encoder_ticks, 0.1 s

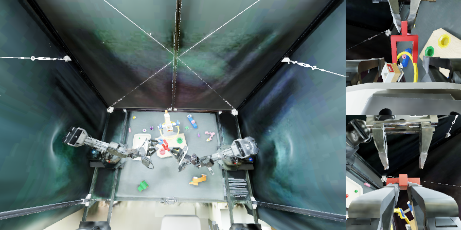R joints 15 3 39 44 -60 -88, 6 22 265, 37 92 10, 47 -28 84, 9. L joints -16 -28 42 65 36 -7, 28 94 278, 32 -84 -44, -45 27 -85, 60. Camera -218 19 1240, 44 -2 -90, 1 -100 2
2218,2086,2491,2552,1368,1049,9,1870,1732,2522,2783,2457,1973,60

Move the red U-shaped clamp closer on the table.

2218,2086,2491,2552,1368,1049,0,1857,1720,2528,2772,2475,1980,62
